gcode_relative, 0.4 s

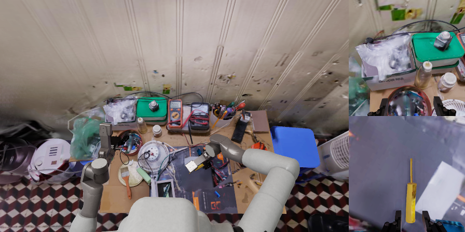R 355 -196 30, -8 15 -98, 88 48 0, 32. L 472 223 273, 81 -15 -56, -16 -99 2, 70. Camera 55 -35 1292, 44 -2 -90, -6 -100 -1

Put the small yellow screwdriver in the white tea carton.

T1 G91 G1 X0.4 Y0.6 Z-8.6 A0.0 B-0.1 C-0.2 S7.4
